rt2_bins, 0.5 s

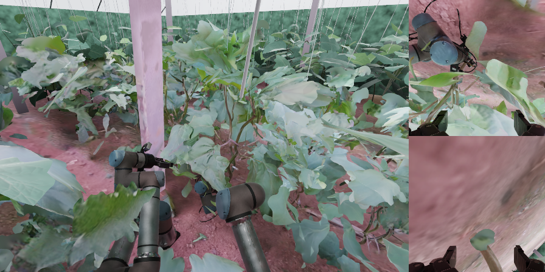R 504 280 63, 82 -2 -57, 43 69 58, 77. L 149 435 420, 86 -17 -48, 13 98 -11, 88. Camera -542 -281 1079, 74 50 -45, 56 -83 0

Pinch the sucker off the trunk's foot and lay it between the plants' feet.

0 137 128 121 128 128 128 99 128 128 128 128 128 128 0
